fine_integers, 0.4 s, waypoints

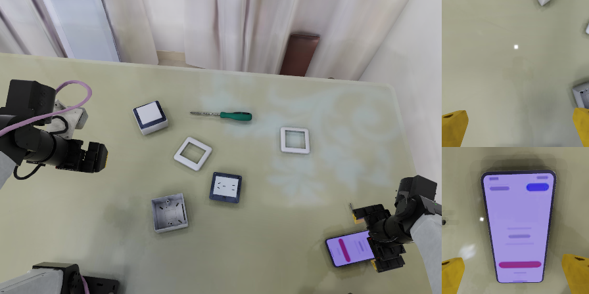R 188 -381 56, 2 -1 -100, -95 -32 -2, 89. L 266 319 201, 32 -1 -95, -1 -100 0, 94. Camera 10 -17 804, 47 3 -88, 11 -99 2
18753,-38096,5621,-25420,18345,-328,8941,26609,31871,20096,30939,-207,5051,9369

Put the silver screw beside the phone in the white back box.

21685,-37681,6090,-28949,12071,35,5092,26626,31843,20108,30935,-223,5068,9440
